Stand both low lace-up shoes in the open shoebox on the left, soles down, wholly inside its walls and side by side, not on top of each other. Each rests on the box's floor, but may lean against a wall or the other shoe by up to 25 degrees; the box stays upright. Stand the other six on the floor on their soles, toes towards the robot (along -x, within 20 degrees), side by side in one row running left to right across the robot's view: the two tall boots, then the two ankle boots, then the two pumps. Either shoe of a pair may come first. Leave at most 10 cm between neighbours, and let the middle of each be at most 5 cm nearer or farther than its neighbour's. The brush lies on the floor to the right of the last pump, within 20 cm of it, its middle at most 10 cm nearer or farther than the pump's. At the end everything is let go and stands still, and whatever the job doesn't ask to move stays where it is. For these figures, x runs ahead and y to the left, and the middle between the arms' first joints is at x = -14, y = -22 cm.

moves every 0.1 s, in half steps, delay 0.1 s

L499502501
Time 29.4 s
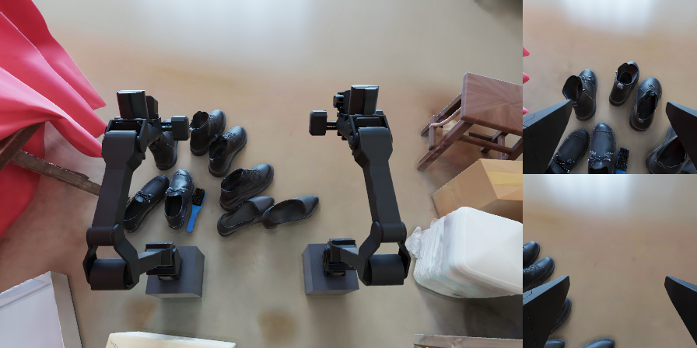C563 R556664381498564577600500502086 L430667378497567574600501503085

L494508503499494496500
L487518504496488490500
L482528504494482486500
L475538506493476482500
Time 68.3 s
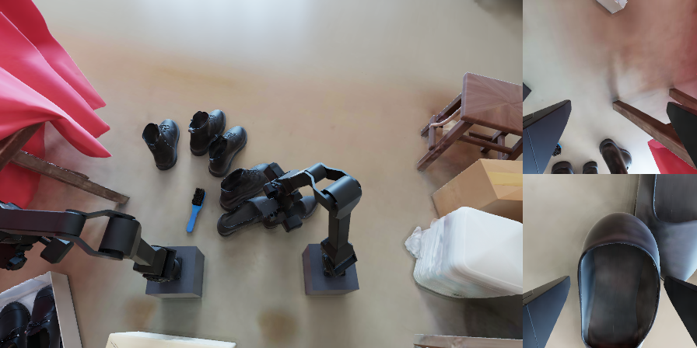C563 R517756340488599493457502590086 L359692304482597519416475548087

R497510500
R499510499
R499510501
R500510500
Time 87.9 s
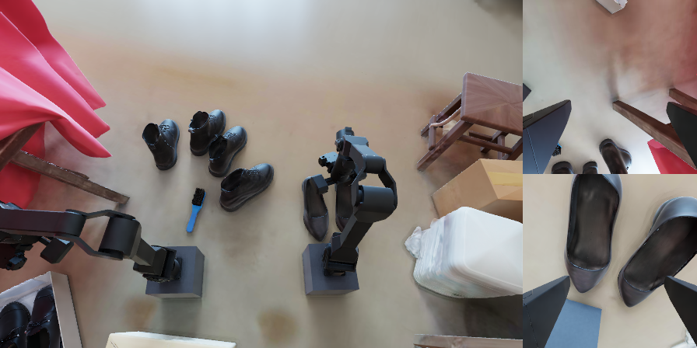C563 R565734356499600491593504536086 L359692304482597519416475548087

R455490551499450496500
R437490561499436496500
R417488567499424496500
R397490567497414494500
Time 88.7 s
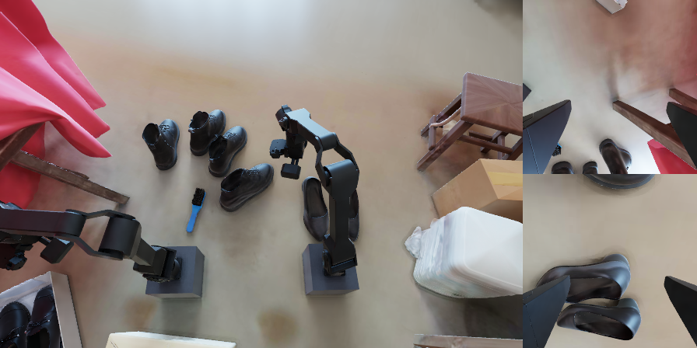C563 R526732380514599495510504599086 L359692304482597519416475548087

R347504507496406490500
R353506493497412492500
R365508480496420493500
R381510473496430493500
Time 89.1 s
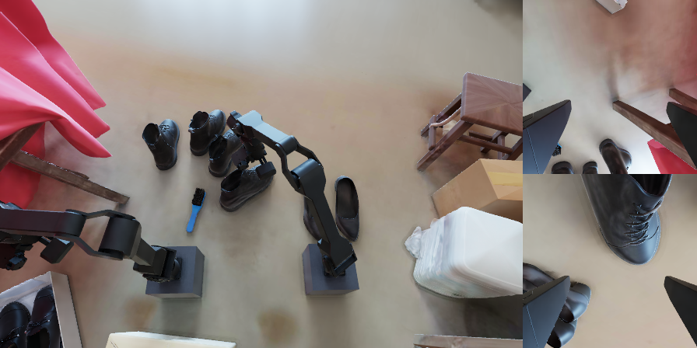C563 R499733379520598502456507589086 L359692304482597519416475548087

R404510470497442492500
R430508474499458493500
R460504483499476496500
R484502493499490499500
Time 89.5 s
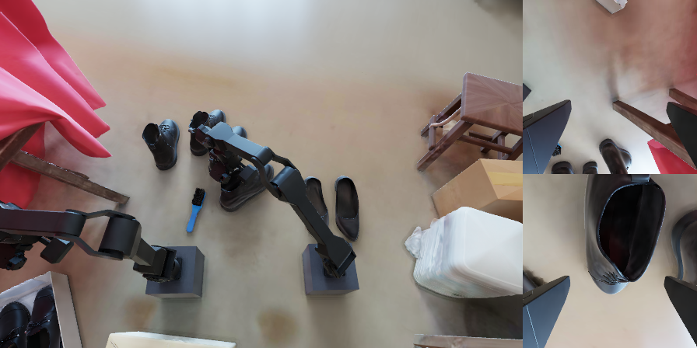C563 R481735374523597508427512568086 L359692304482597519416475548087

hold
hold
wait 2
R501512501500498500500
R504522501500494500500
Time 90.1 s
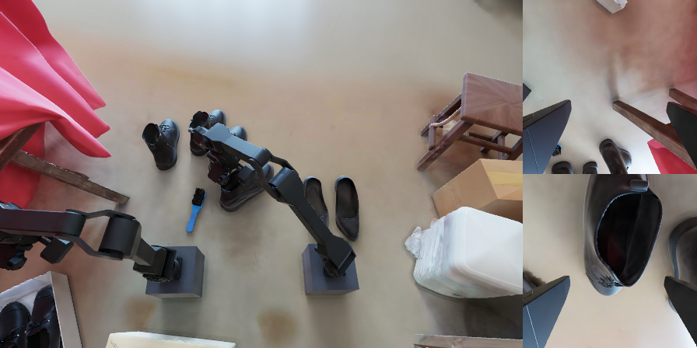C563 R480736373523597508426512566086 L359692304482597519416475548087

R507530501499492499500
R506526503499494499500
R506522503
R504524501
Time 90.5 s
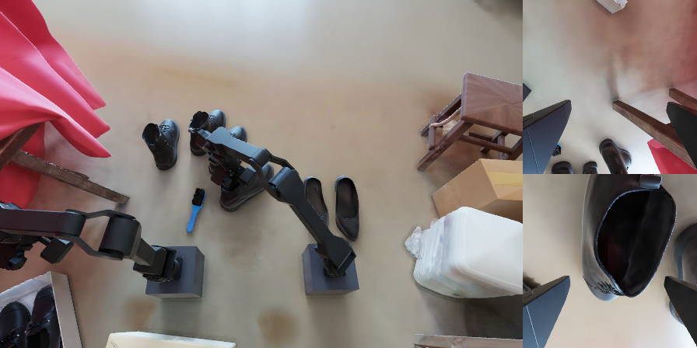C563 R481741374523597508423513563086 L359692304482597519416475548087

R506524503
R504520501
R504518501
R504516501
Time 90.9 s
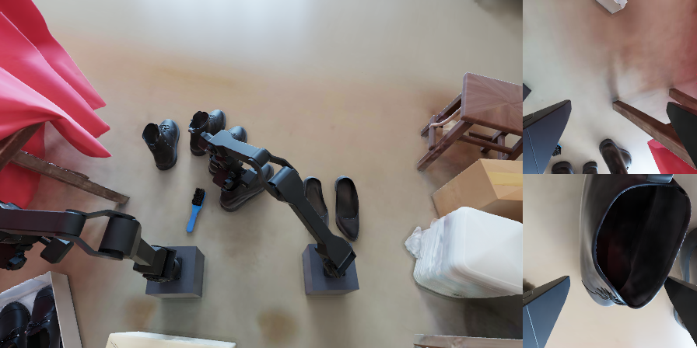C563 R482745374523597508423513563086 L359692304482597519416475548087

R503514500
R503512500
R503512500
R503510503
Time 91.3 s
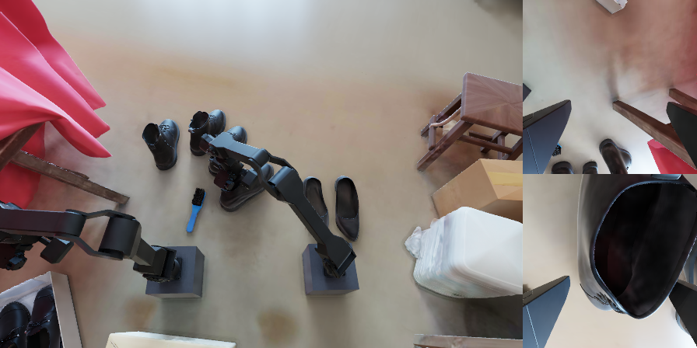C563 R483747374523597508423513563086 L359692304482597519416475548087

R501510501
R503510500
R503510500
R503510500
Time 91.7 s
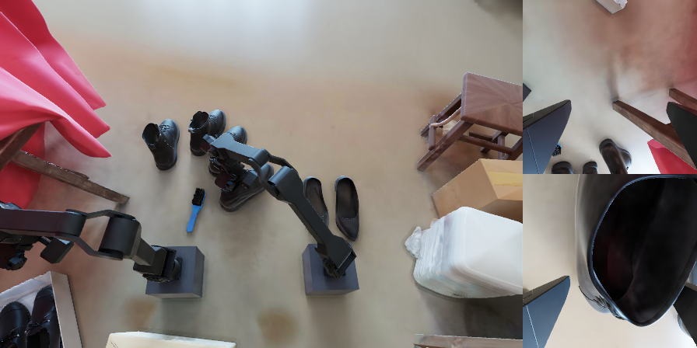C563 R483750374523597508423513563086 L359692304482597519416475548087

R501508501
R503510500
R503510500
R501510501
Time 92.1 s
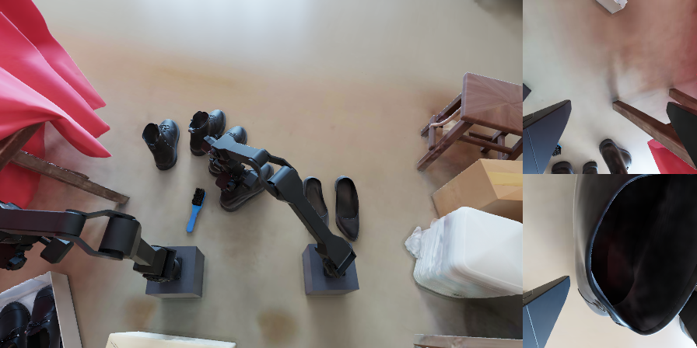C563 R484751374523597508423513563086 L359692304482597519416475548087

R503510500
R503510500
R503508500
R500504500500500500460
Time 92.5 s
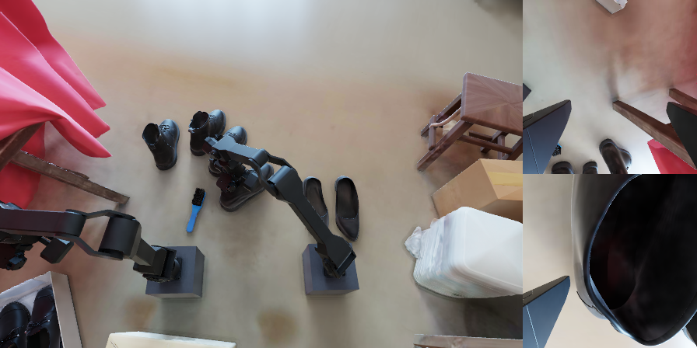C563 R484753375523597508423513563086 L359692304482597519416475548087

R500502500500500500460
R499500499500498500460
R499502501500500500460
R499500501501500501460
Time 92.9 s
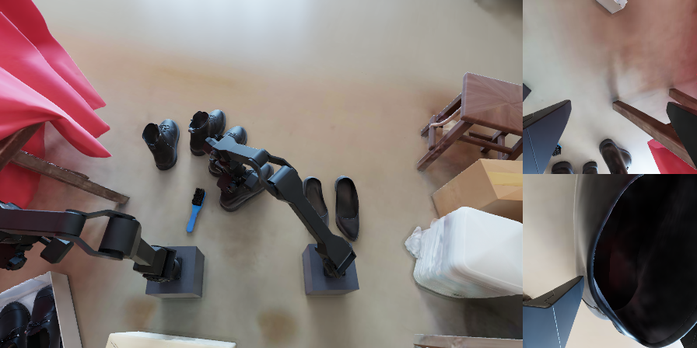C563 R485753374524597507423514562060 L359692304482597519416475548087

R497500503501500501460
hold
hold
hold
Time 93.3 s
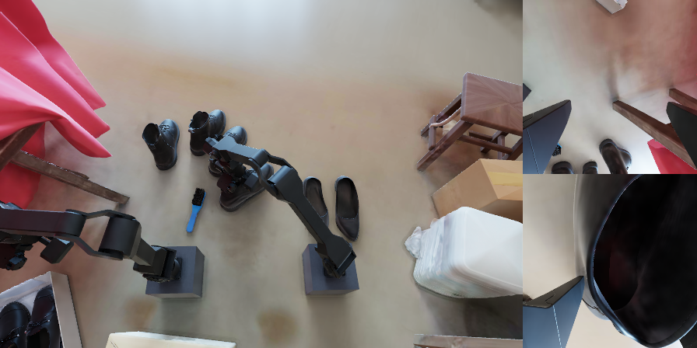C563 R485753374524597507423514562060 L359692304482597519416475548087

hold
R497466494
R494434492500502503490
R491426469499512507490
R491432449497518509490
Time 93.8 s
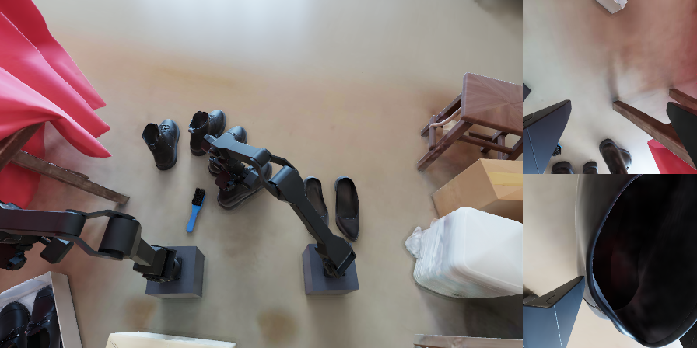C563 R484746373522597507424513563059 L359692304482597519416475548087

R491446435496522510490
R492450434496524510490
R495468459503550508490
R498488487510576504490
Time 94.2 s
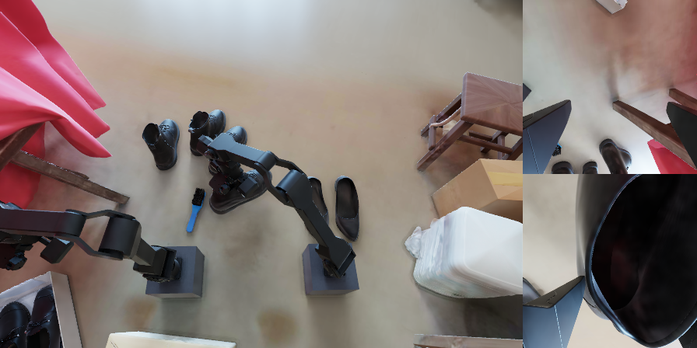C563 R481736362517599503435509576058 L359692304482597519416475548087

R501498501514590503490
R500498500513590504490
R500496500514590506490
R501496499513590504490
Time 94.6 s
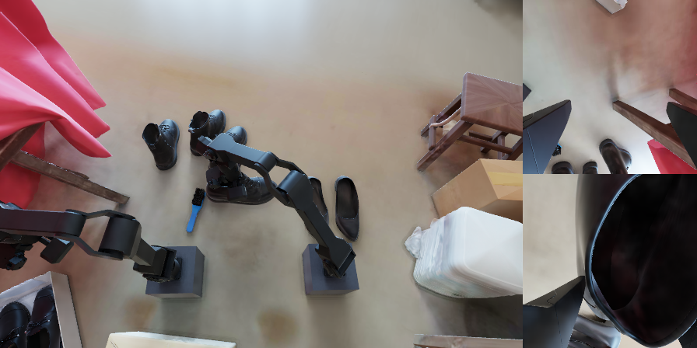C563 R482735361516599502497499600058 L359692304482597519416475548087

R501496499513590504490
R500496500514590503490
R500498500514590503490
R500496500513588504490
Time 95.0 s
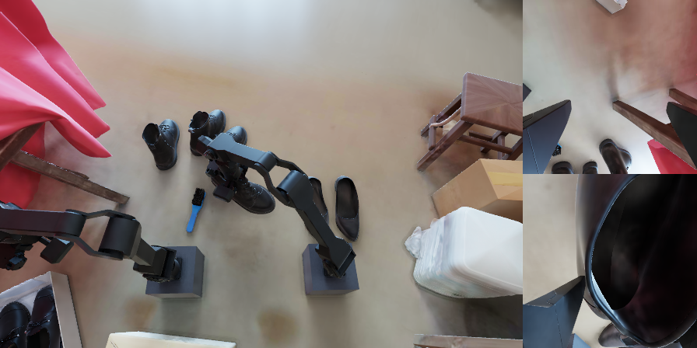C563 R482735362516599502550490586058 L359692304482597519416475548087

R500496500509552503490
R499498499503518500490
hold
hold
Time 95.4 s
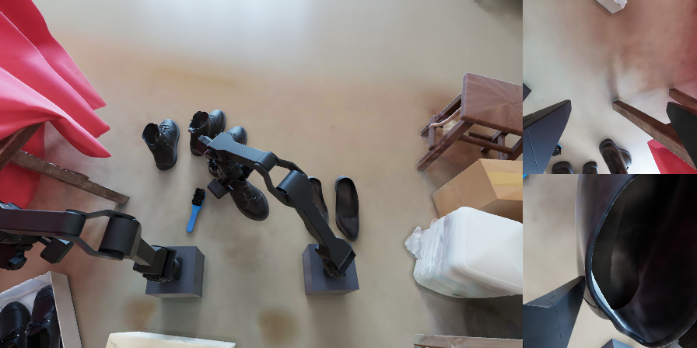C563 R482735362516599502574486566058 L359692304482597519416475548087

hold
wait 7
R503508497497506506490
R507528487489524517490
R511548474479544530490
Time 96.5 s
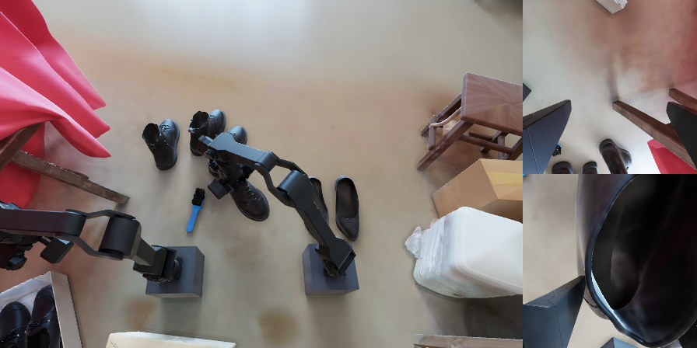C563 R483736361514599501576489564058 L359692304482597519416475548087

R512556465472556540490
R514550460468558541490
R511536463471550536490
R508520474480532523490
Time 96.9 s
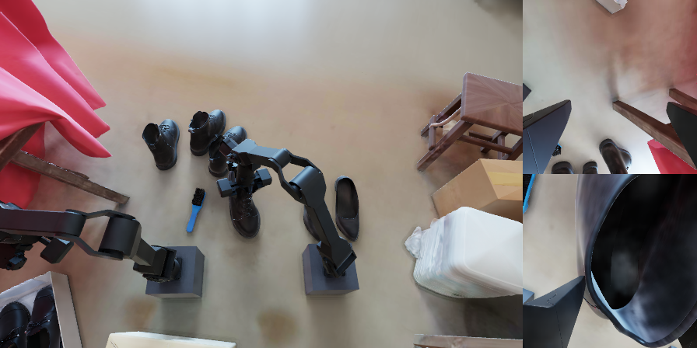C563 R486745354486597482593519530058 L359692304482597519416475548087

R503506486492514511490
hold
hold
hold
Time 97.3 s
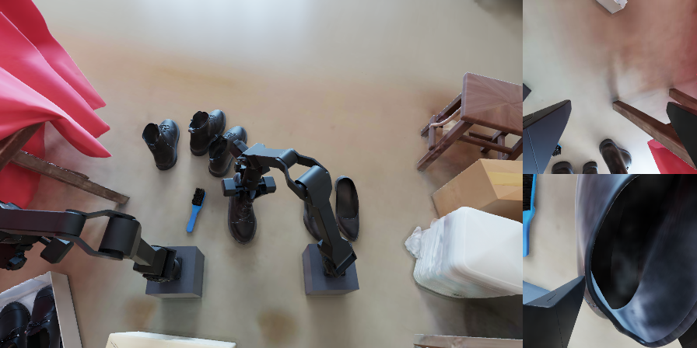C563 R487747352477595479594527519058 L359692304482597519416475548087

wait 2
R499512501496502501490
R499524504493504504490
R497524503494502506490
R499516501
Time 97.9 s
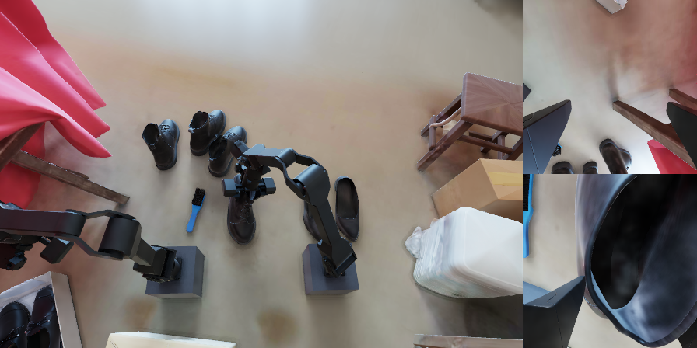C563 R486750352475594477594529517058 L359692304482597519416475548087

R500510500
R500504500500500500522
R499502501500500500522
R500502500500500500520
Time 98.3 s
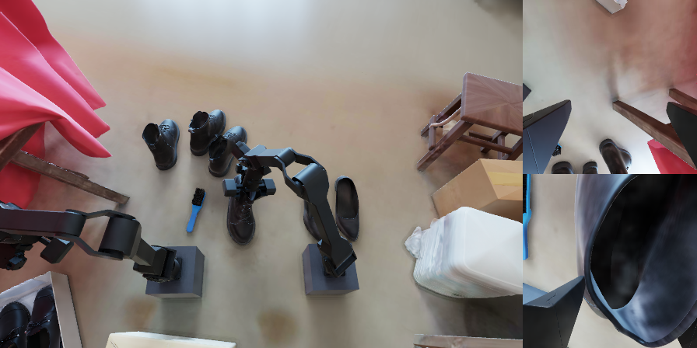C563 R486751352473593476594531517078 L359692304482597519416475548087

hold
hold
hold
hold
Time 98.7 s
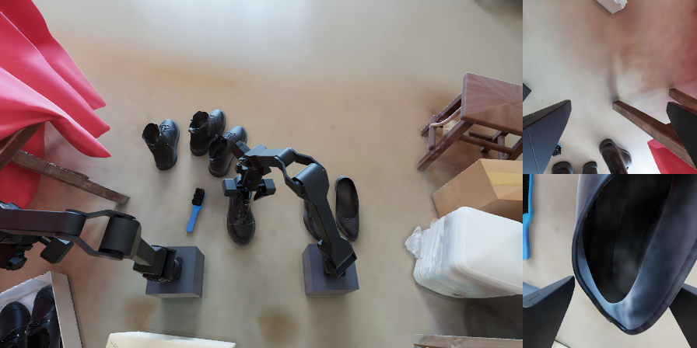C563 R486751352473593477594531517077 L359692304482597519416475548087

hold
R513464501
R524428501
R520408500501504499482
R510408496501508496482
R479422482504516493493
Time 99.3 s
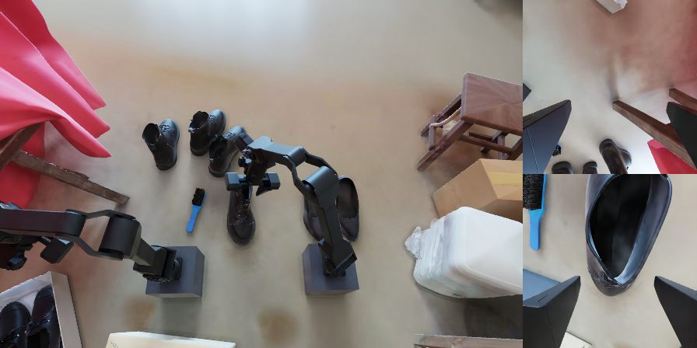C563 R489737352474594477594530515059 L359692304482597519416475548087

R452436469506524491509
R463468478503518494500
R487488493501508499500
hold
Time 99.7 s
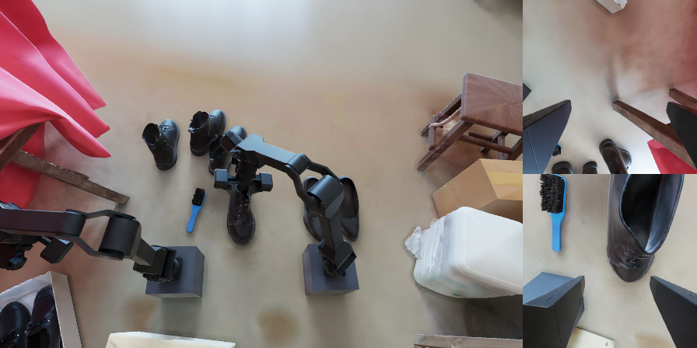C563 R483727349476595483597525504059 L359692304482597519416475548087

hold
hold
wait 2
R490506507503500497500
R466522520510506490500
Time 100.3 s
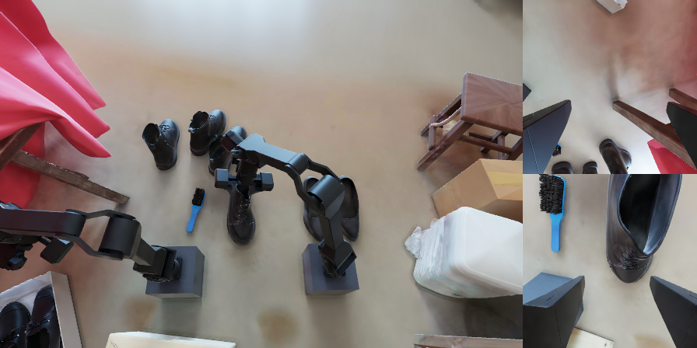C563 R483727349476596483597525505059 L359692304482597519416475548087

R432546535518514481500
R403566542528520477500
R380580539538524478500
R369586528544528484500
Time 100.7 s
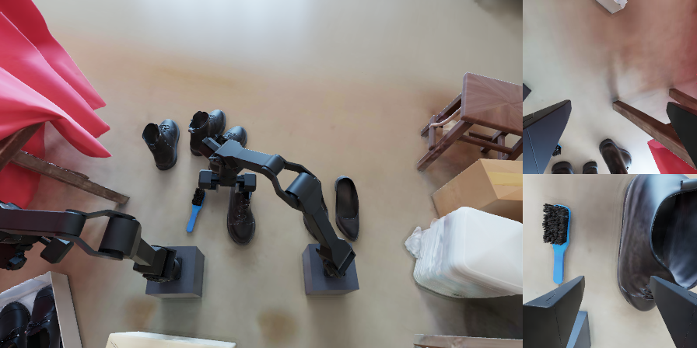C563 R468738355488599499599512498059 L359692304482597519416475548087

R369586511545528494500
R384576495542526500500
R411560488534520502500
R445538488521514504500
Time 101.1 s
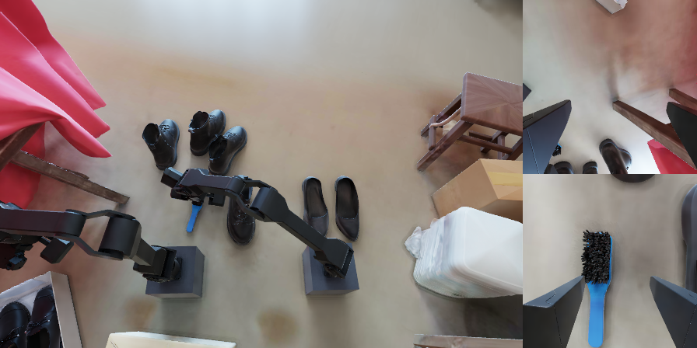C563 R445754356495595530598510484059 L359692304482597519416475548087

R480516497509506503500
R497504500
hold
hold
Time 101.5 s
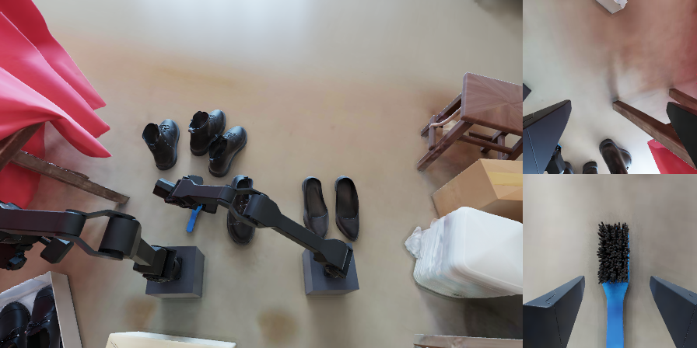C563 R440758356496593537597512480059 L359692304482597519416475548087

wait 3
R499508504
R499516507
R497518506
R497516506
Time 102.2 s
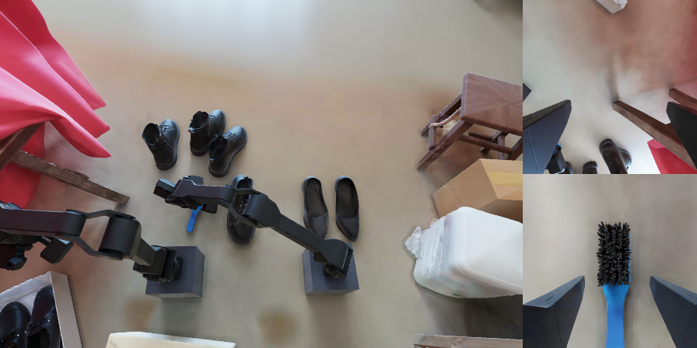C563 R440760356496593536597512480059 L359692304482597519416475548087

R497516506
R497514506
R500512503
R499508501
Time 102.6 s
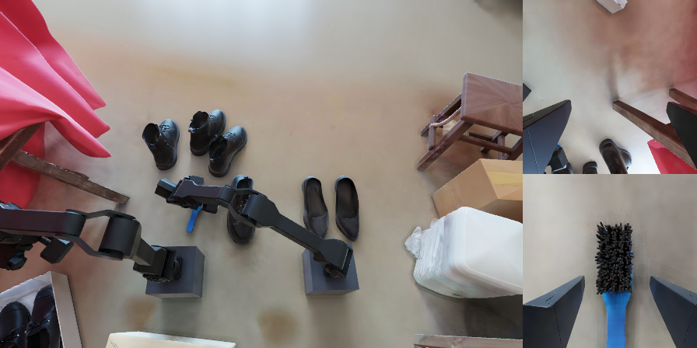C563 R440763357496593536597512480059 L359692304482597519416475548087

R499508501
R499512504
R499510504
R499508504
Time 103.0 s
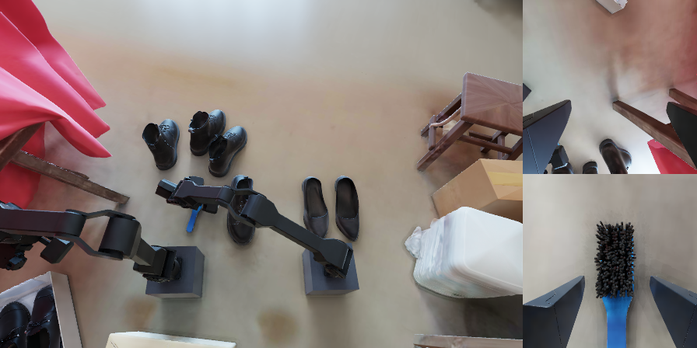C563 R440765358496593536597512480059 L359692304482597519416475548087

R500508503
R497508503
R497510503
R499510504
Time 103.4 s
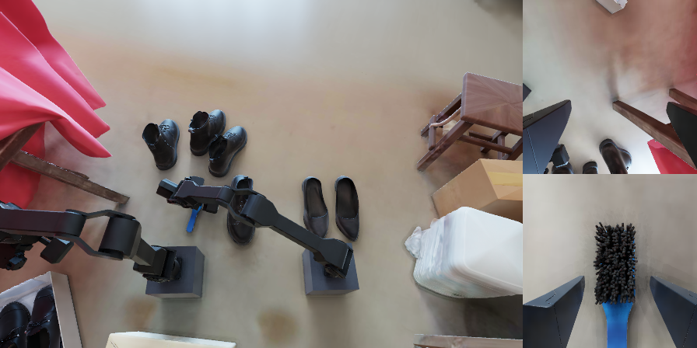C563 R440766358496593536597512480059 L359692304482597519416475548087

R500508503
R499508504
R497508503
R499506501500500500460
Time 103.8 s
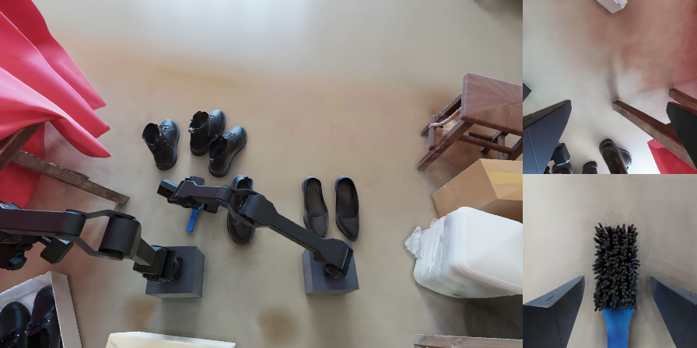C563 R440768359496593536597512480059 L359692304482597519416475548087

R500502500500500500460
R499500499500500500460
R500502500500500500472
R500500500500500500473
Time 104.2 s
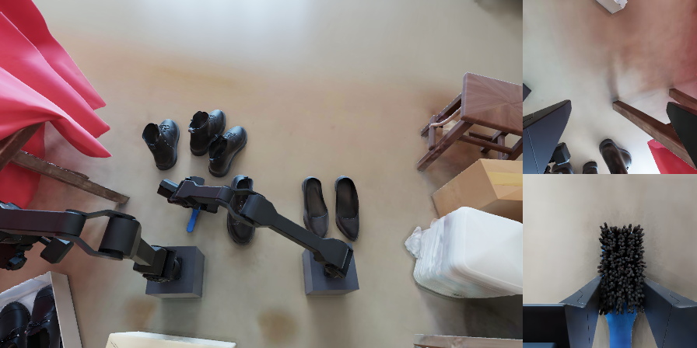C563 R439768359495593536597512480027 L359692304482597519416475548087

R501500499500500500473
hold
hold
hold
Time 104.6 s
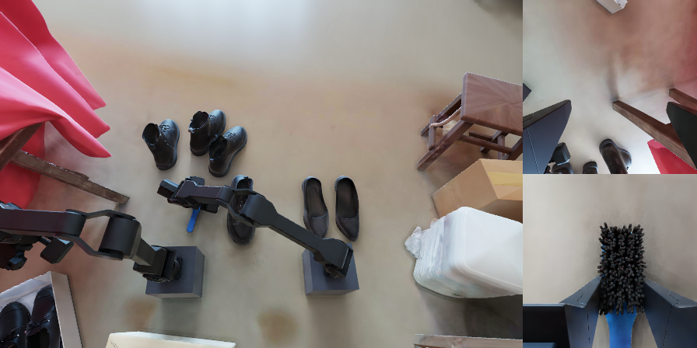C563 R439768359495593537597513480027 L359692304482597519416475548087

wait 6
R516460507497502500490
R531418508496502499490
R547400524492504500490
R557404533490506502490
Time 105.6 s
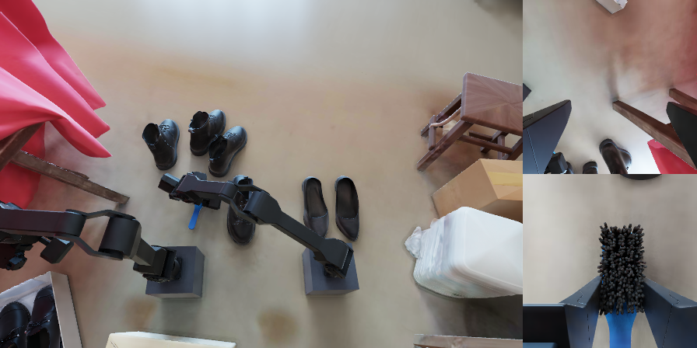C563 R444759361497594534597511479027 L359692304482597519416475548087

R563412536487506502490
R563410536489504500490
R561410535487504499490
R563410533487504499490
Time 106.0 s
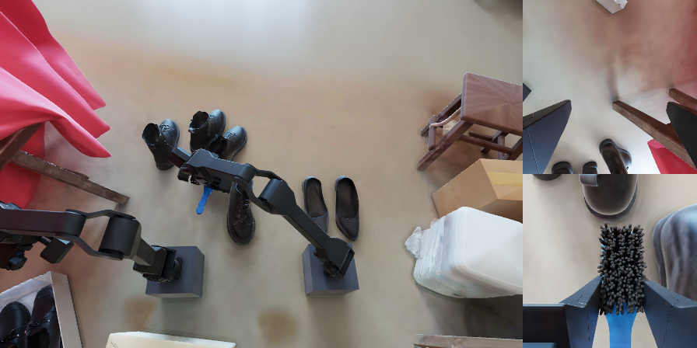C563 R456741368498596526596509474027 L359692304482597519416475548087

R563408536489506500490
R563408536489506500490
R563408536489504500490
R563410536489504500490
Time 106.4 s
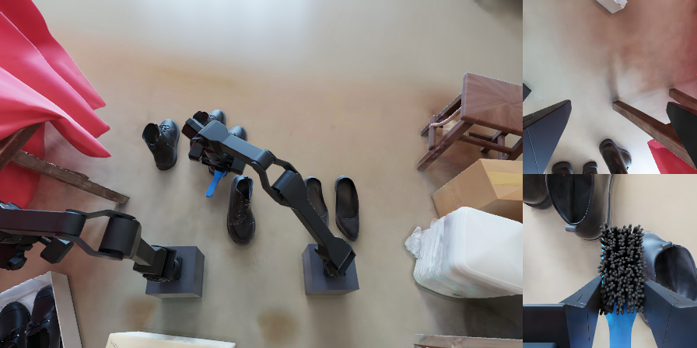C563 R468723375499598518595506469027 L359692304482597519416475548087

R537444522493504501490
R510480507
R496500499
hold
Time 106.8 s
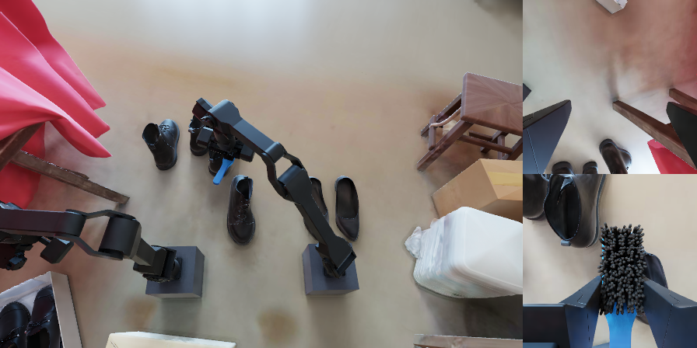C563 R474714379500599513595505468027 L359692304482597519416475548087

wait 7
R507504504499502499490
R530510521499514499490
R560516542499532499490
R595526560499548496490
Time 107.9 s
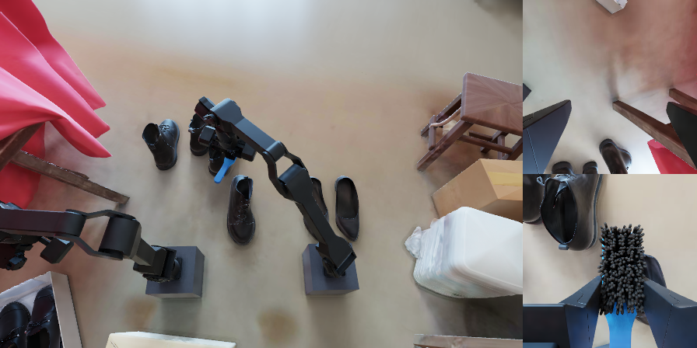C563 R478714381501599512592504462027 L359692304482597519416475548087

R627532568499562496490
R656540569497574494490
R684546563497586494490
R708548550499594493490
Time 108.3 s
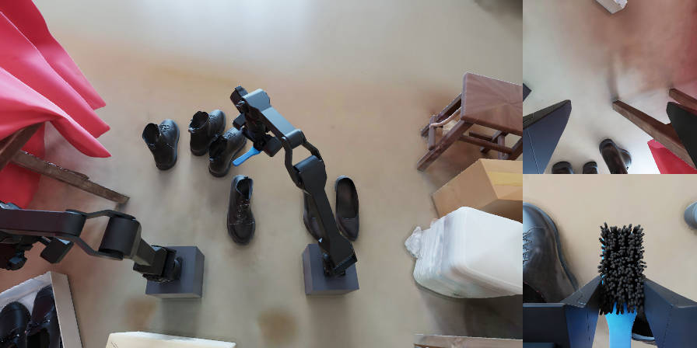C563 R505721394509599509566501425027 L359692304482597519416475548087

R724552526498600490490
R735552501498604490490
R736554471497606489490
R730552443497608489490
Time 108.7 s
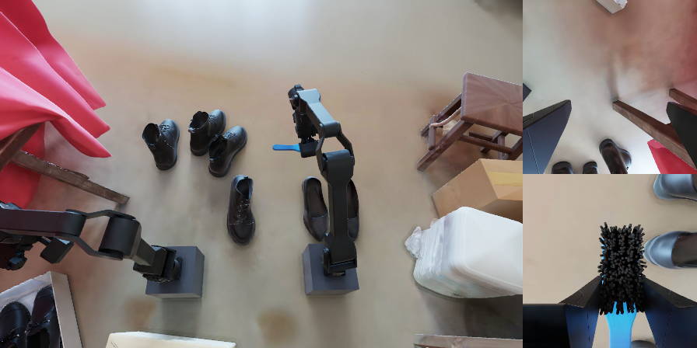C563 R550731398519598498501497400027 L359692304482597519416475548087

R716550414497608489490
R697548393498606487490
R671544377496600487490
R643540368496594487490
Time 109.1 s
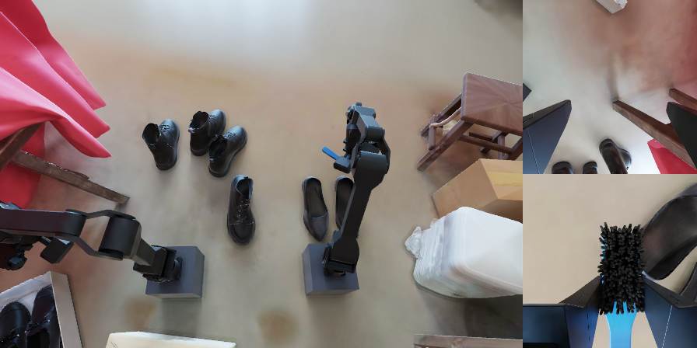C563 R596742377519596479426500432027 L359692304482597519416475548087

R615536366496586487490
R589530372496576487490
R564524386494566489490
R544520406494552492490
